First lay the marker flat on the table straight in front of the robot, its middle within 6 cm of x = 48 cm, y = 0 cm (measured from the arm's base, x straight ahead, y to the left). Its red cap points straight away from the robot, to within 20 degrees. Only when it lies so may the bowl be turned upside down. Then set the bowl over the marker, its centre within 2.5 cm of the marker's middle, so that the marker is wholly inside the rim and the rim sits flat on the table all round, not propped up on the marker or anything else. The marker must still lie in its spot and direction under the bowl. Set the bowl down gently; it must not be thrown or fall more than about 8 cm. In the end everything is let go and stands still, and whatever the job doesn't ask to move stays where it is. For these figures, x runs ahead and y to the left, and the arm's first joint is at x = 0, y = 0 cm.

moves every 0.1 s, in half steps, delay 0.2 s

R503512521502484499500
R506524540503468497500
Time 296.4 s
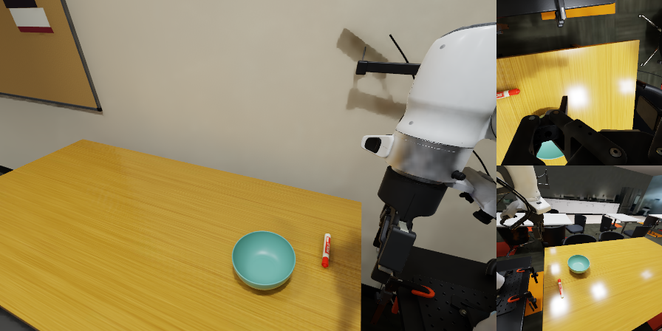C532 R552591311487597482452478415088e672495292

R507534560505456496500
R507540573507450496500
R503540577507446496500
R501540578509446498500
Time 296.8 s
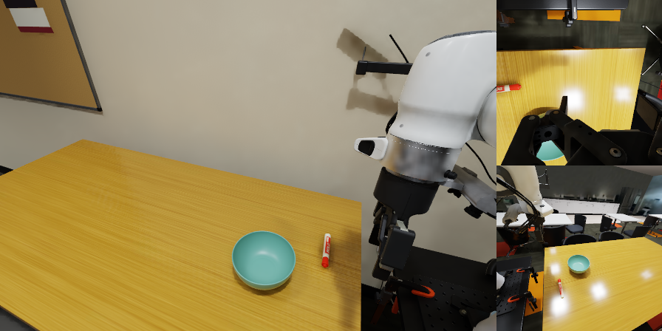C532 R554594317491598481467479408088e669493294

R498540578509444498500
R498540578509444498500
R498540578509444498500
R498540578509444498500
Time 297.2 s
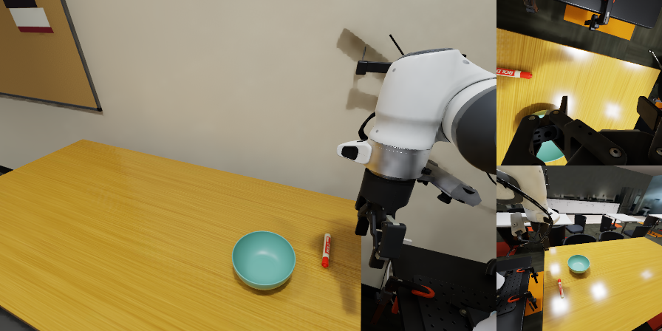C532 R555600326496598483489482402088e663490298

R498540578508444501500
R498540578508444501500
R498538578508444501500
R498538578508442501500
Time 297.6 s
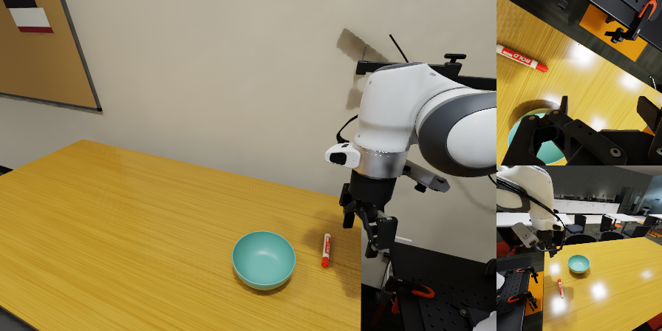C532 R557606336500599485515485402088e655488302

R498540578510442502500
R498540578510442502500
R500542577510444502500
R500544577510444502500
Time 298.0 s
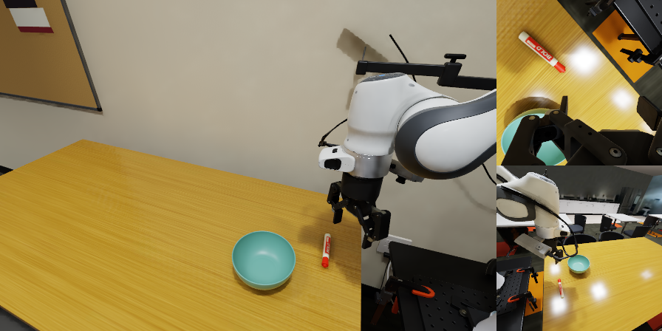C532 R558612346503599489541489410088e648487306

R500546574508444503500
R500548574508444503500
R500550574508442503500
R500552571508442503500
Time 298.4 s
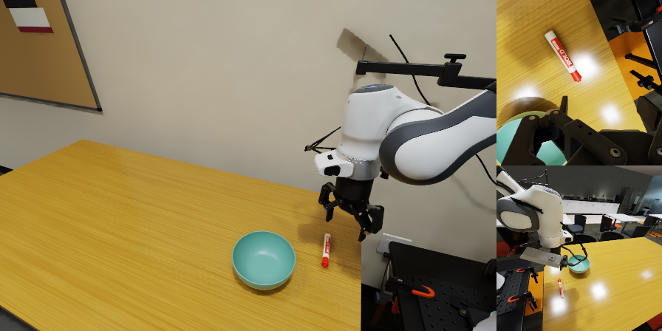C532 R559619357503600493566493425088e640487309

R499554567508444503500
R498550559508450503500
R498542549505458503500
R496536541505468503500
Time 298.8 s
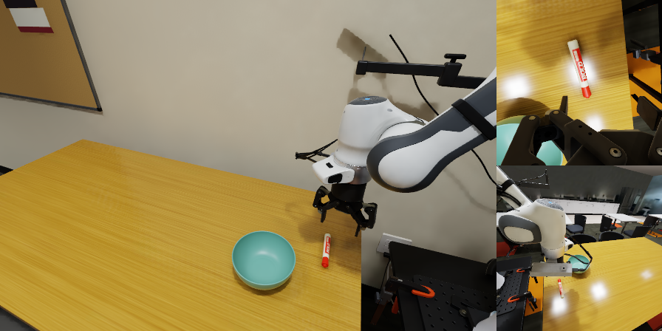C532 R560626365503600497582496443088e634487312

R493530532503476503500
R492524525501482504500
R491520521501486504500
R491518521501488504500
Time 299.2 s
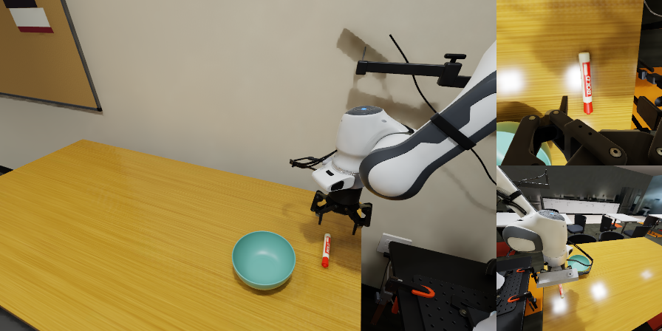C532 R561632370503600499590497457088e627488315

R492516518501488504500
R492516518501488504500
R492514518501490504500
R492510515500492503500
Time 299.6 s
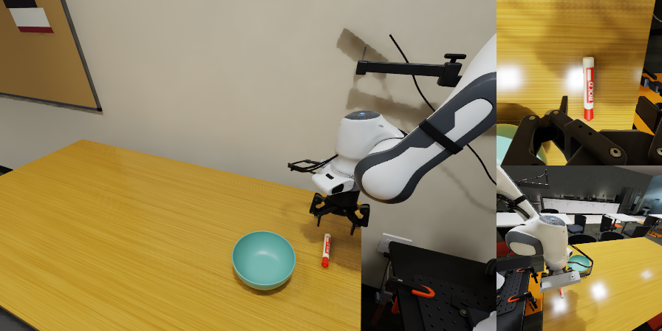C532 R561635371502600500592498462088e623489316

R495506512
R494502511
R494498508
R494498508
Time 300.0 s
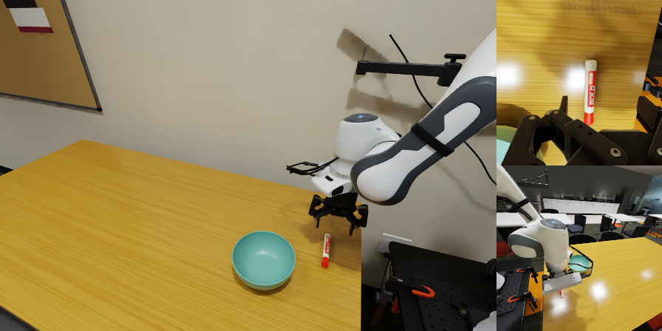C532 R561637373502600500594498465088e621489316

R492496507
R494498505
R495498504
hold
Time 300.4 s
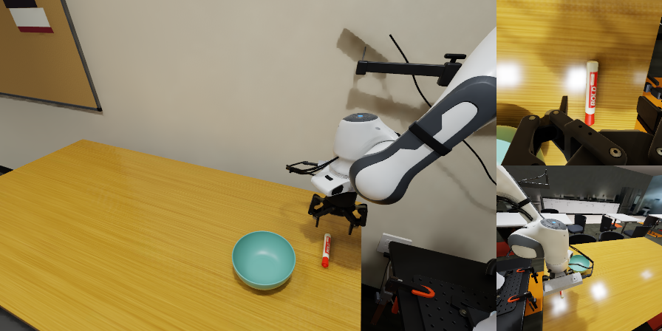C532 R560636373501600500594499466088e621489316

hold
hold
hold
R499522498500500500474
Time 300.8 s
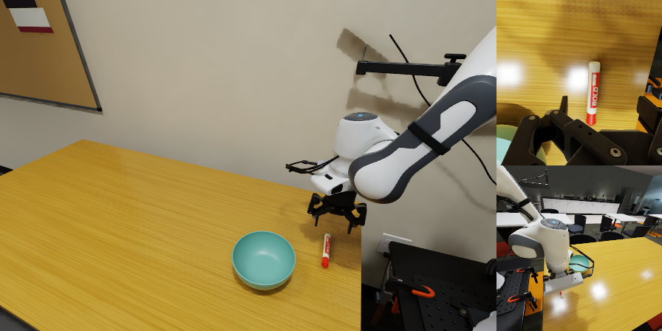C532 R560636374500600500594500466088e620489316

R496542498500502500474
R496542498500500500476
R497550497502500499471
R496548495502500499480
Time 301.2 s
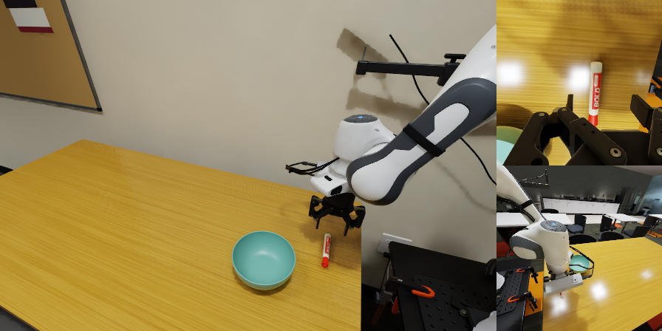C532 R559638374499600500594500465071e618490317

R496544495502500499484
R496540495500498497491
R496528498
R496522501
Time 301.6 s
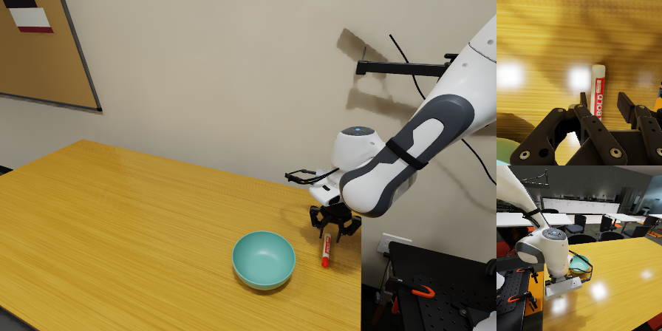C532 R559645373500600500594500465046e611492318

R496520501
R497520500
R500520500
R500518500
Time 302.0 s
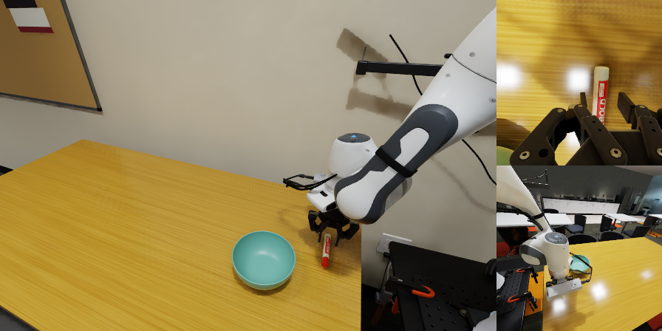C532 R559648373501600501594499466046e606494318

R500516500
R499512498
R497506497
R497504497
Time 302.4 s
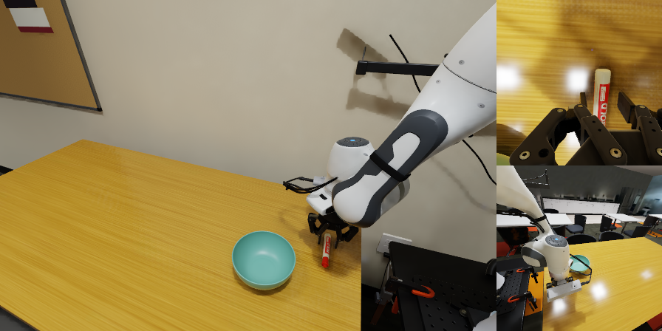C532 R559651373501600501594499466046e604495319

hold
hold
hold
hold
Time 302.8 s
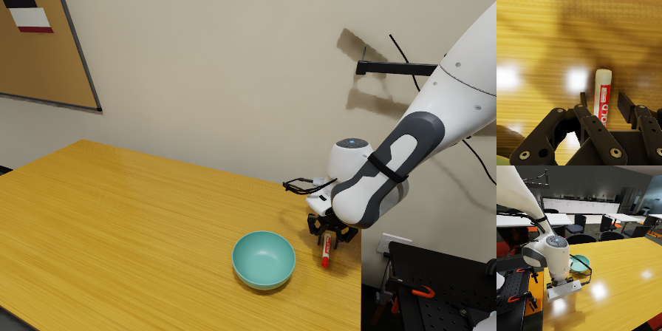C532 R559652373501600501594499466046e603496319

R500500500498500501460
R500500500498500501460
R500500500498500501460
R499498498500500500467
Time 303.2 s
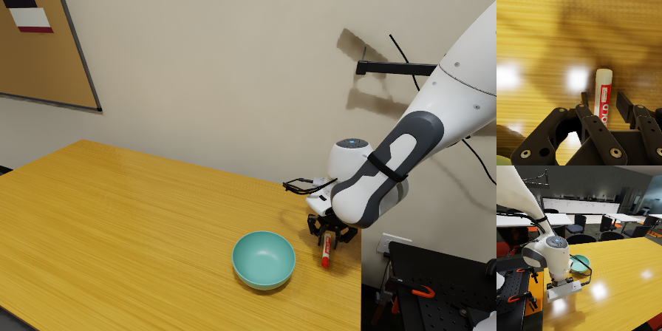C532 R559652373501600500594499466039e604496320

R499498498500500500476
R499498498500500500482
R500488497500500500482
R500476497500500500483
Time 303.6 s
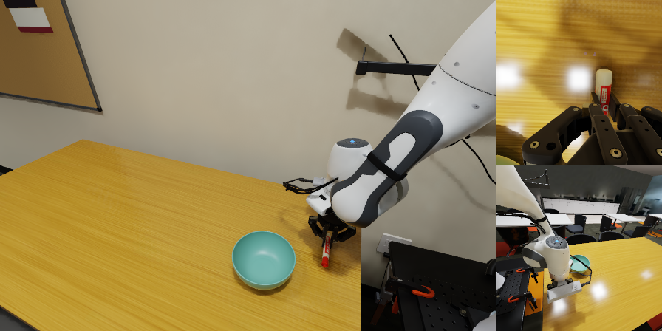C532 R559652373500600500594500466018e604496320

R500452497
R502428496
R505434493
R508450488
R511470485
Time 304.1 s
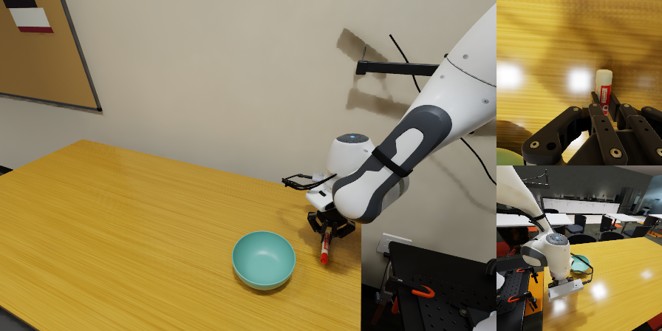C532 R558648375500600501594501467018e607494319

R514486483
R517494483
R515494484
R512494487
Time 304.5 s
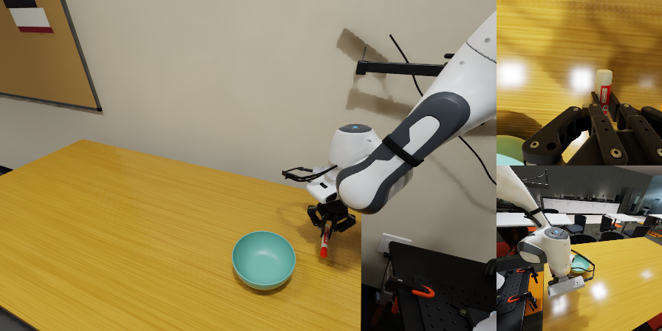C532 R557643375499600501594502467018e611492318

R508492491
R503494495
R502496499
hold
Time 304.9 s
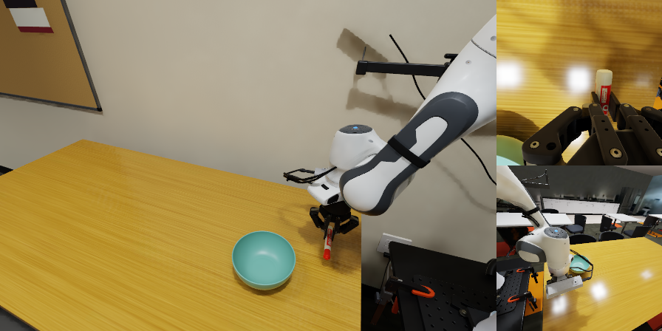C532 R559643373501600500594499466018e613492318

hold
hold
hold
hold
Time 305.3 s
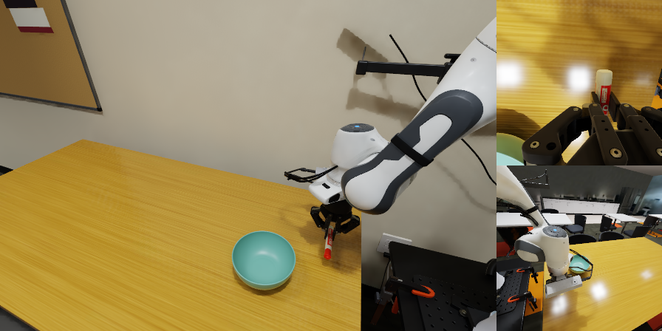C532 R559642373500600500594500466018e614491317

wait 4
R493500485500516500490
R487496466500532500490
R481494448500544500490
R479490436500550500490
R480488430501552502490
R481486432500554503490
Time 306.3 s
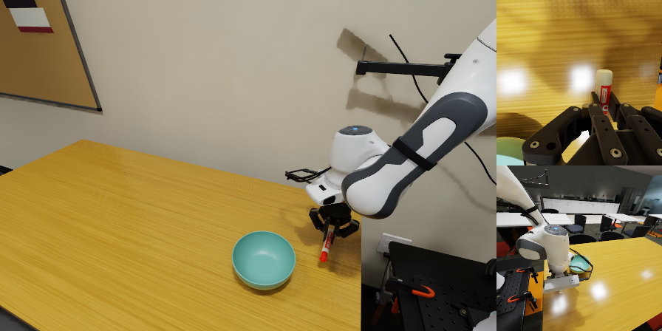C532 R557643369501600500588499452018e614491316

R482486433500554503490
R482486433501554504490
R482488433501554504490
R481490432501556504490
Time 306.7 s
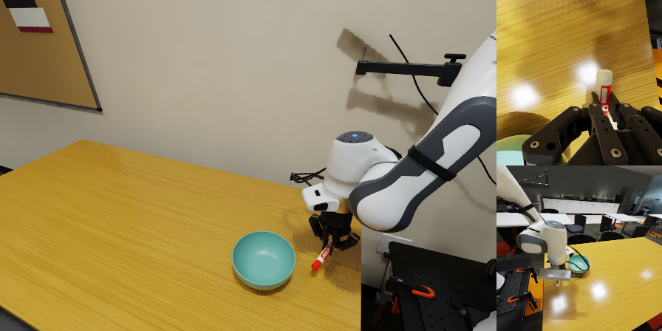C532 R554642359502600500569498428018e616490314

R478492432501556504490
R478494432501554504490
R477496433501554504490
R478496435501554504490
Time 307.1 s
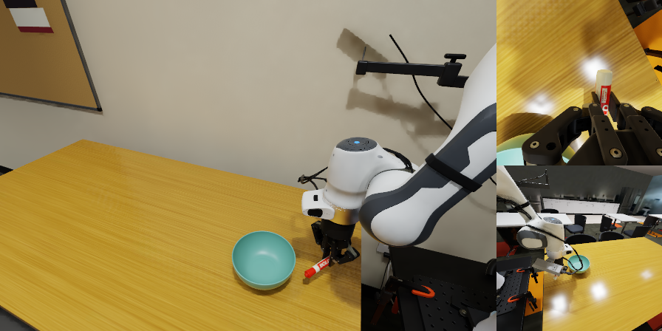C532 R551641349503600500547498412018e617489312

R476498436501554504490
R475500437502554506490
R470506441502554506490
R467512444502554506490
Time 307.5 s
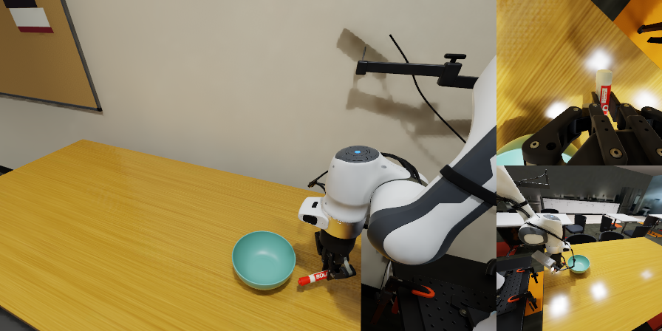C532 R548641339503600499521499402018e617489310

R461524455501554504490
R456536464501556504490
R450544479500546503490
R448550492501534502490
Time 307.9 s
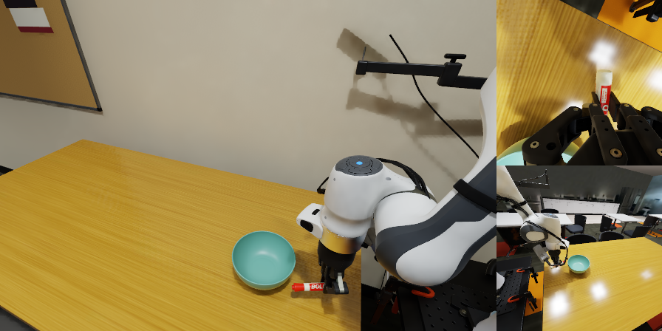C532 R545642332501600499498499400018e615490308

R450548501501520502490
R454546505501512502490
R464538504501508502490
R470532505
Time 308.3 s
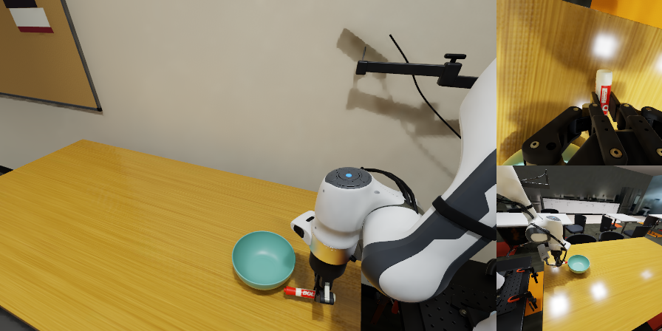C532 R540647330501600499482500402018e608492307

R477524504
R481518503
R484514503
R486512502
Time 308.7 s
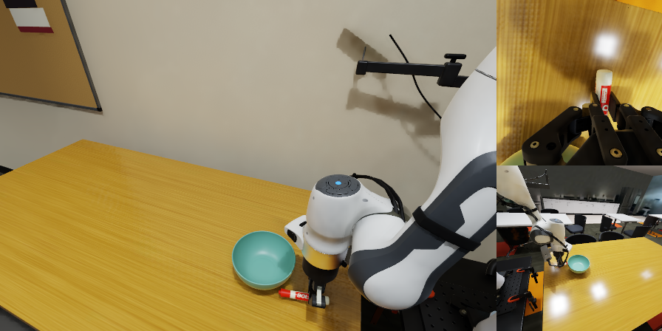C532 R538650331502600500481500402018e603494306

R489510502500502503526
R494508502500500503526
R498492504500498500526
R500478503500498500517
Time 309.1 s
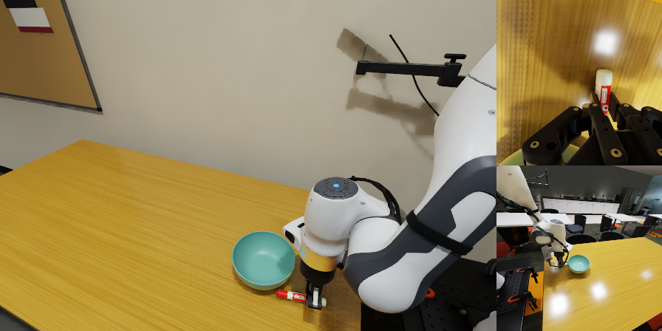C532 R536651331501600500479500402022e601495306

R501448502500498500508
R506422500
R511392498
R515370493
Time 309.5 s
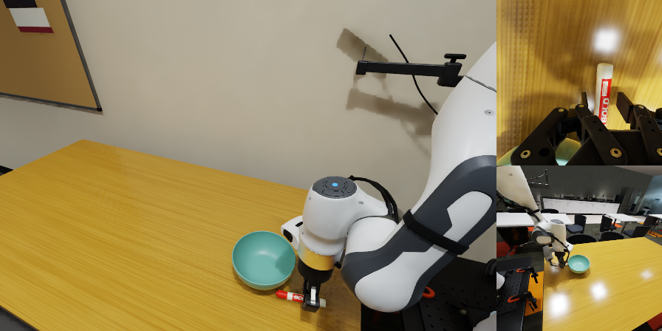C532 R534649332499600501480500402044e603494306

R518394490
R522426489
R525462489
R528486489
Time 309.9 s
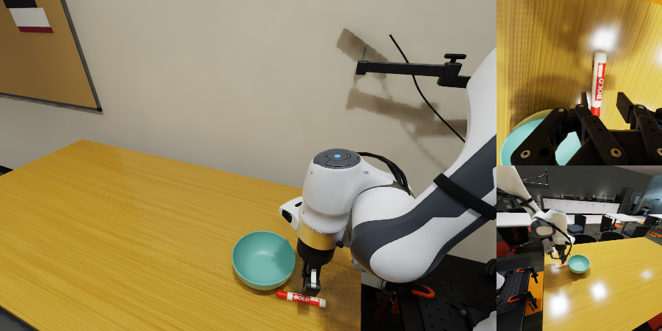C532 R533636332498600500480500402044e613490307

R528496492500502494500
R525496492500502494500
R520492493
R513490494
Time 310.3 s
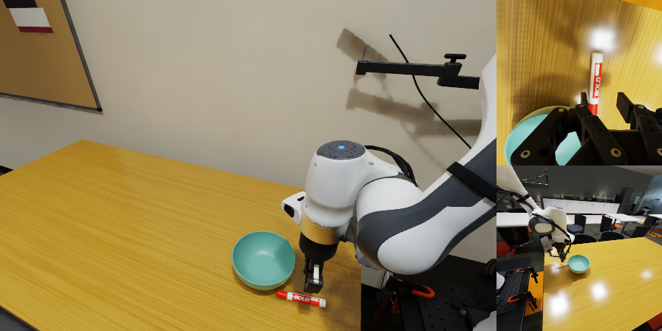C532 R534634332499600500480499402044e617489308

R507490496
R503492500
R500498500
hold
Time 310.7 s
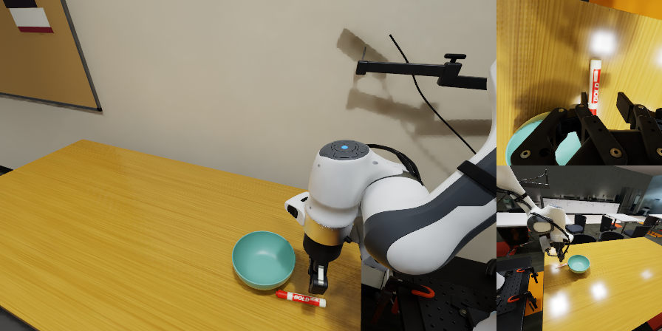C532 R536633331500600500479500402044e619489308

hold
R498504501
R497504503
R497502503
R497502503
R497502503
R497502503
R497502503
R487478527491502502500
R478452554483506504500
R467452578477508507500
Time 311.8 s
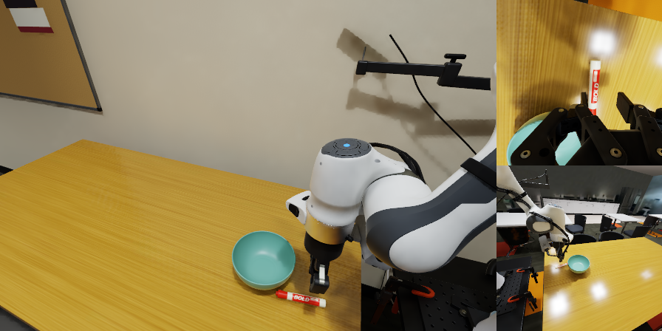C532 R536632331500600499479499402044e620488308

R463458592475508508500
R465474588477506507500
R462492585477504507500
R458502586478504505500
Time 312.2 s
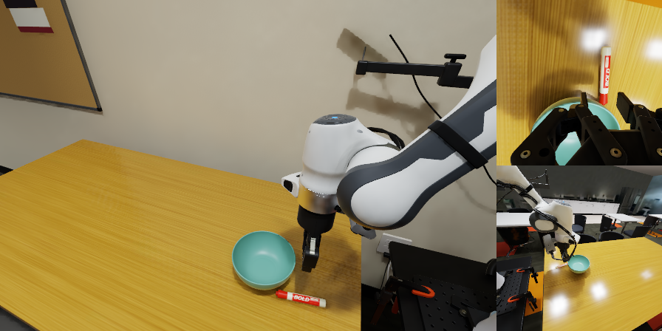C532 R533625343496599489474488404044e619489310

R454508585478504505500
R452510589478504505500
R451510593478504505500
R451508590478504505500
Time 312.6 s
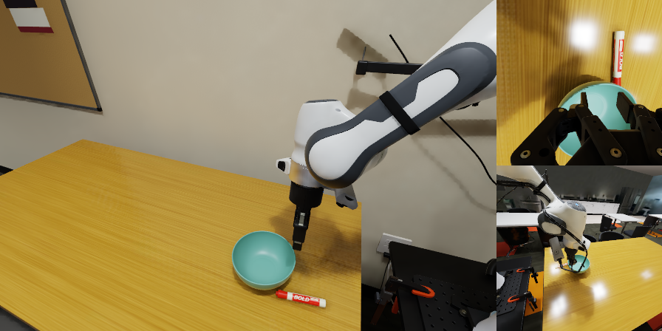C532 R529624355493597479471478407044e612491313

R454508585481504506500
R455508573482504507500
R460508561485502507500
R464508550487502506500
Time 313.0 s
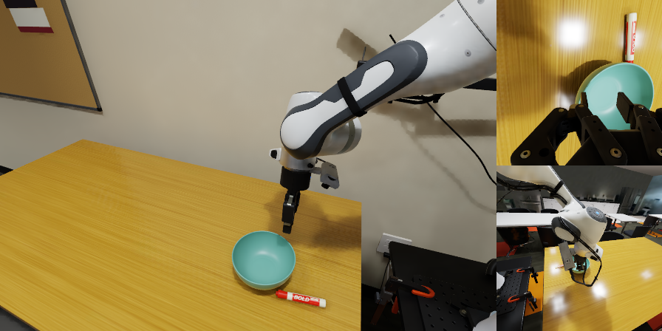C532 R525625368491595470468469410044e603496317

R468508536490500506500
R469506529492500507500
R473506524494498505500
R474504519495498504500
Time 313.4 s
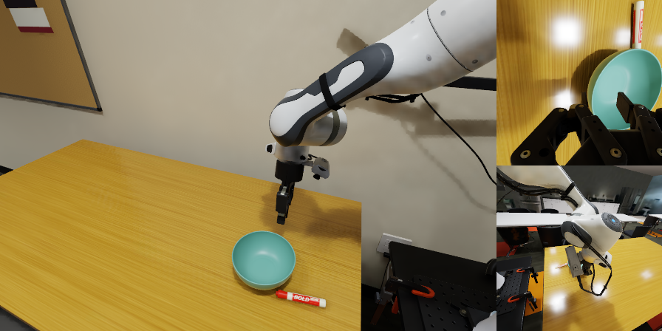C532 R522625374490594467467465412044e598499321

R476504521497498505500
R477504520497500505500
R477504520495500507500
R481504514495500507500
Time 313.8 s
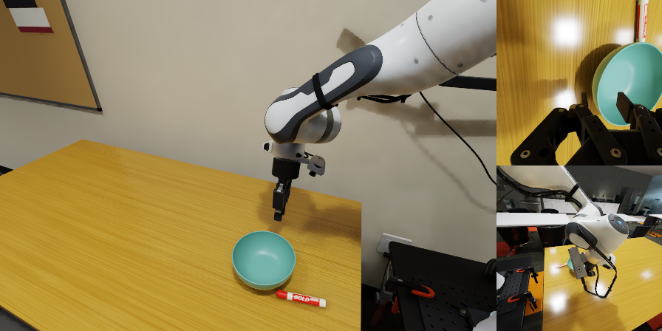C532 R520625377490594467467465412044e596501322

R482504507495498507500
R484504503495498507500
R484504500494498505500
R484502500495500504500
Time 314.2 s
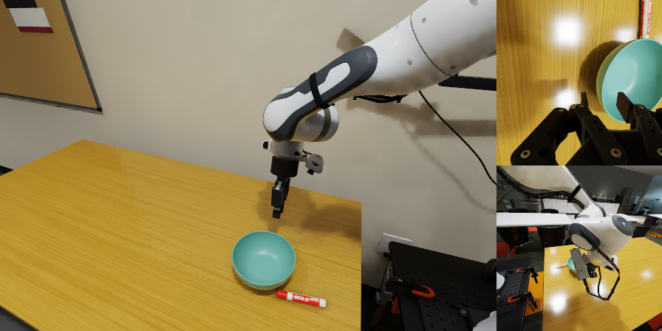C532 R520625379490594467467465412044e594502323

R484502500497500505500
R487504500
R492504499
R494502500
